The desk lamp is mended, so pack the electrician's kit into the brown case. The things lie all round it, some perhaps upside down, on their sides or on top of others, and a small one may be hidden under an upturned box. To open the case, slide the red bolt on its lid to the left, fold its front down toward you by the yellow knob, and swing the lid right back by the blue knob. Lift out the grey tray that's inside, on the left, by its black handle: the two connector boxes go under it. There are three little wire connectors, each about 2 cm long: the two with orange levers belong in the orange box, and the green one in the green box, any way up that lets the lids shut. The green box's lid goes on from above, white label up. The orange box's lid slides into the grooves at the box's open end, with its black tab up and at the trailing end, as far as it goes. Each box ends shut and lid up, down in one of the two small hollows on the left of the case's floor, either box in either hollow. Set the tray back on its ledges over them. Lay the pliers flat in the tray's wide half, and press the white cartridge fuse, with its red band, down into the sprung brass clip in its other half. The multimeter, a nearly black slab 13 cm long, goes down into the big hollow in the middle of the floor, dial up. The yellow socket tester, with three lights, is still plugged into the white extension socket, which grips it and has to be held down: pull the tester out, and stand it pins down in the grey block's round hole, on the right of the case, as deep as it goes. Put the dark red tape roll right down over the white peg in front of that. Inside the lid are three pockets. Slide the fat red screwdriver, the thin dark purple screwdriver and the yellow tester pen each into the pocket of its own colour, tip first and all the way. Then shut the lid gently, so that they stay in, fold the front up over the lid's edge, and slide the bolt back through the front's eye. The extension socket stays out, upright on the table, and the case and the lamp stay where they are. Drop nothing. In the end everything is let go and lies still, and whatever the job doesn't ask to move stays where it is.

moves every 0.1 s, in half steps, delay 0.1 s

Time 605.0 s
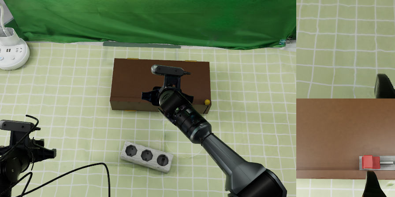C565 R512724357493585553599511497030 L424718317504583555600499494023

R486514505500502500500
R486514505
R492514506
R498512504
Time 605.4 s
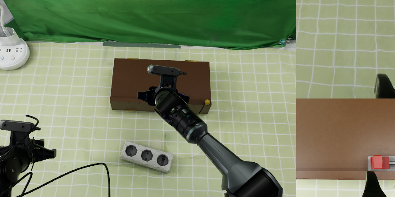C565 R509724358491584553599512496030 L424718317504583555600499494023

R504512504
R504512504
R504512504
R504512504
R504510502
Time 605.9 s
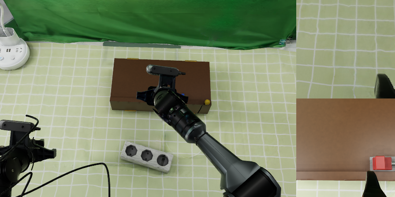C565 R509725358492584553599512496030 L424718317504583555600499494023

R504506502
hold
hold
hold
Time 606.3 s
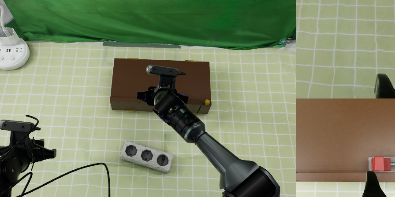C565 R509725358493584553599511496030 L424718317504583555600499494023

R499516510
R499532520500502500500
R495538526
R494534530
R496526530
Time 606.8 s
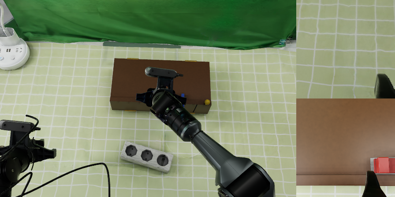C565 R509731359495586551599509495030 L424718317504583555600499494023

R498522530
R497510524
R497500516
R499492512
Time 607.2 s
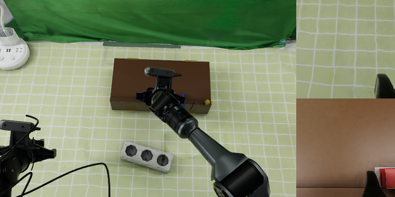C565 R508736362495586551599509495030 L424718317504583555600499494023

R499492510
R499492510504500502495
R499492510504500502495
R500494508502500502490
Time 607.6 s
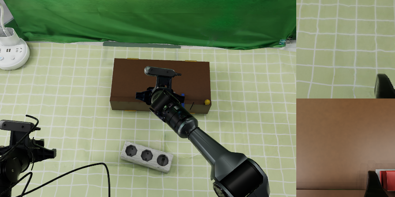C565 R508736363494585552599510495026 L424718317504583555600499494023

R500496504500500502490
R500498502500500502490
R498500500500500502491
R498502498500500500493
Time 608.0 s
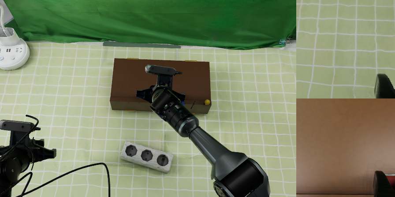C565 R509735364494585553599510495013 L424718317504583555600499494023

R496502496500500500494
R496502496500500500495
R496500498500500500495
R506500498500500500505
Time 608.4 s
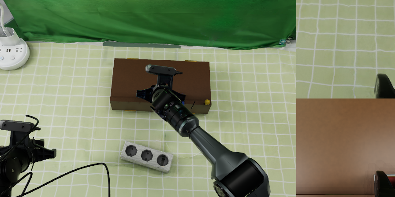C565 R509735364494585553599510495012 L424718317504583555600499494023

R516500499
R522502497
R528502496
R534502496
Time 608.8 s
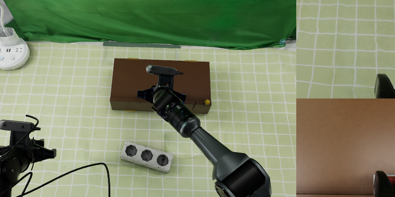C565 R510735364493584554599511496013 L424718317504583555600499494023

R538502496
R530502496
R522502497
R516502497
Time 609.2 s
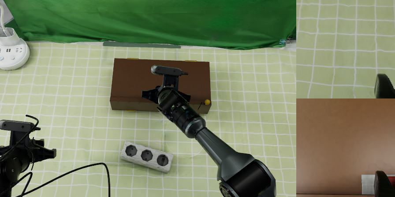C565 R512735364493584554599512496013 L424718317504583555600499494023

R516502497
R516502497
R514502497
R510502497496502498517
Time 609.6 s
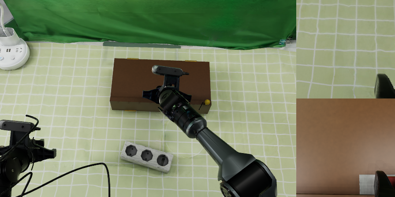C565 R513735364493584554599511496013 L424718317504583555600499494023

R508502498498502498517
R504500498498500498510
R496498498
R494496498
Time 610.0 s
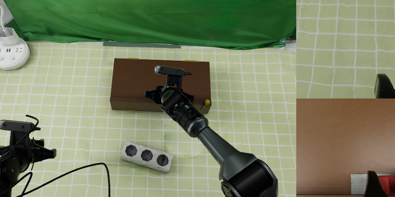C565 R515736364494585552599510495029 L424718317504583555600499494023

R494496500
R492478492
R489462485
R489450481
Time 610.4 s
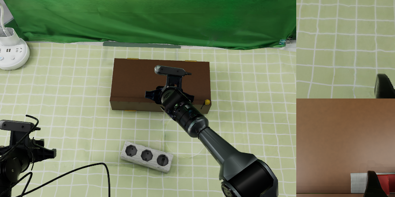C565 R515735363495585552599510494029 L424718317504583555600499494023

R491446480
R491462488
R494480494
R494492498
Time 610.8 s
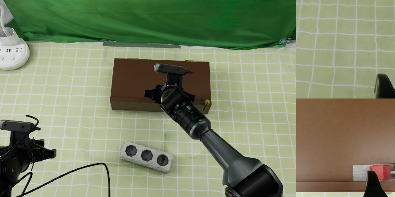C565 R515728361495585552599510494029 L424718317504583556600499494023

R494496500
R494496500
R494494500
R496496500
R496496500
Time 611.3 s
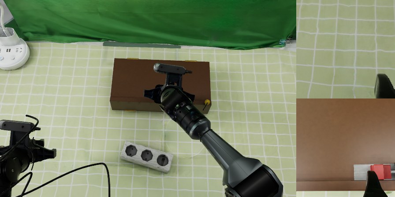C565 R514727361494585553599510494029 L424718317504583556600499494023

hold
hold
hold
hold
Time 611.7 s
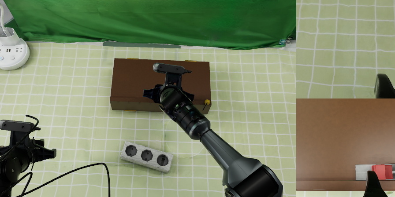C565 R514727361494585553599510495029 L424718317504583556600499494023

hold
R522496491
R543490480502496498500
R562486468502494496500
R574484468504494496500
R574486470504494496500
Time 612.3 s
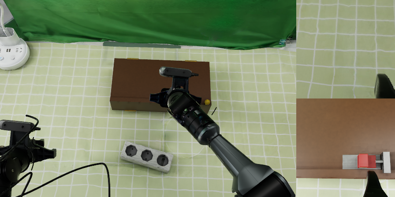C565 R520725356494585553600509497029 L424718317504583556600499494023

R574486470504492496500
R574486468504492496500
R574486466504492496500
R576484466504492496500
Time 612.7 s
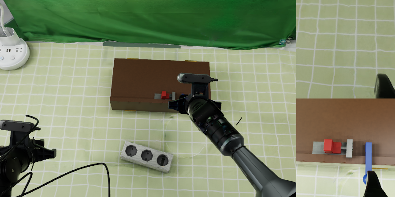C565 R533721350494584554600506501029 L424718317504583556600499494023

R576484466504492496500
R576484466504494496500
R549492477504496498500
R543494482502496498500
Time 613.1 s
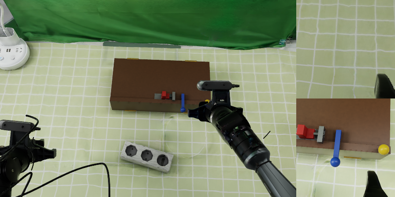C565 R545717344494584555600503505029 L424718317504583556600499494023

R541496482502496498500
R545494481502496496500
R539494484
R529498488502496498500
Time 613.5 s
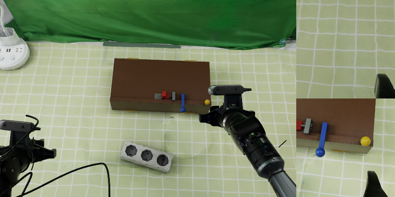C565 R552715340494583555600502508029 L424718317504583556600499494023

R526500491
R522502491
R520502493
R520502493502500500500
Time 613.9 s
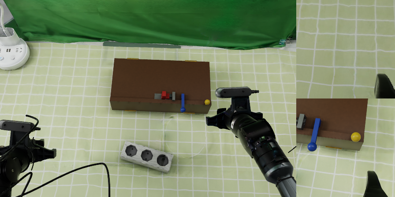C565 R556714338494583555600501510029 L424718317504583556600499494023

R520502493
R520500495
R516500497502498500500
R510504499
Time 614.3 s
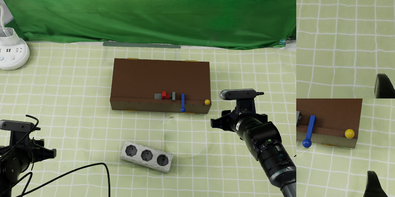C565 R558713337494583556599500510029 L424718317504583556600499494023

R506506500
R504506502
R502504502
R504504504
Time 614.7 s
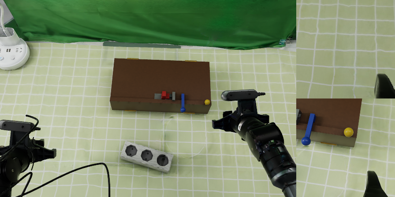C565 R559714336494583556599500512029 L424718317504583556600499494023

R502504502
hold
hold
hold
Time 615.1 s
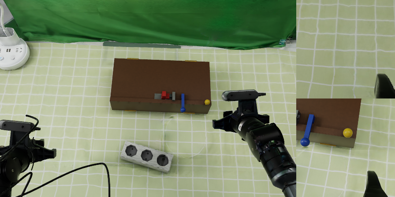C565 R559714337494583556599500511029 L424718317504583556600499494023

hold
hold
hold
hold
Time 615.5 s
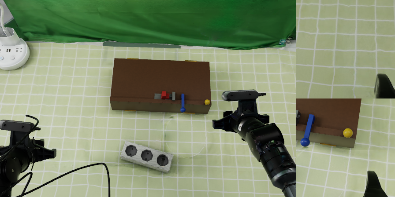C565 R559714337494582556599500511029 L424718317504583556600499494023

hold
hold
hold
hold
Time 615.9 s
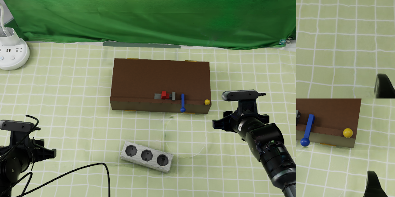C565 R559714337494582556599500511029 L424718317504583556600499494023

hold
hold
hold
hold
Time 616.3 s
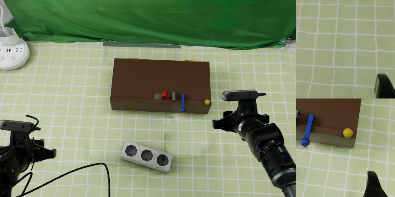C565 R559714337494582556599500511029 L424718317504583556600499494023

done
